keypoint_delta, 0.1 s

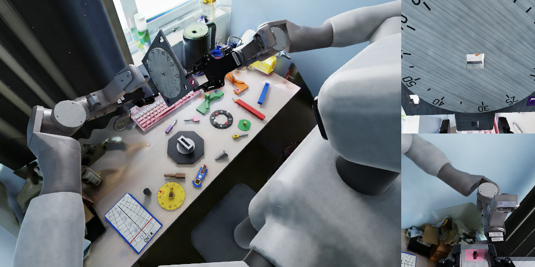R -14 367 375, -81 0 -59, -49 -55 68, 30. L -157 467 452, 54 41 73, 50 55 -67, 57. Camera 798, 0 85 52, 100 0 0

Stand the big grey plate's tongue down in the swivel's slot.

R500500500485484520515516480 L497498496503502497498497503
